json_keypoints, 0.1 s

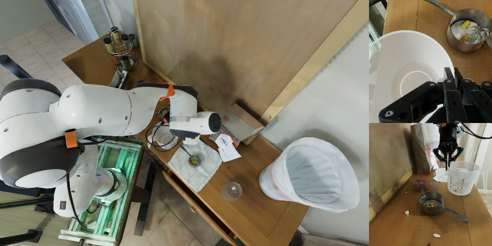R 273 329 115, -52 30 -80, 55 83 -4, 6. Camera 381 -52 909, -6 45 -89, 99 15 1
{"arm": {"points": [335.2, 292.3, 210.9, 266.2, 318.0, 115.3, 280.5, 339.6, 114.3]}}

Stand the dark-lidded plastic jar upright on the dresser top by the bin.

{"arm": {"points": [335.2, 292.3, 210.9, 259.4, 307.6, 115.8, 287.3, 350.0, 113.8]}}
